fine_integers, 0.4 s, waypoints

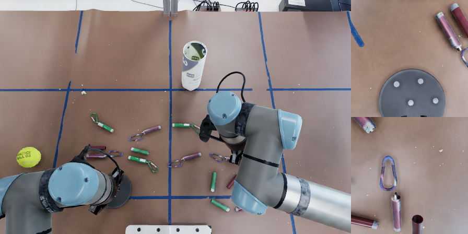R 338 -251 53, -16 -39 -91, 92 -39 0, 12. L 221 167 53, 0 0 -100, 86 -51 0, 22. Camera 186 -20 795, 35 -1 -94, -2 -100 1
33774,-25084,5263,23796,15731,-5247,1170,22102,16651,5321,27327,15487,2,2217

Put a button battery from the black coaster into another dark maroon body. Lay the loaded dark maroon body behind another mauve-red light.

33845,-25384,5254,23767,15703,-5280,0,21744,16880,5075,27338,15500,-4,2235
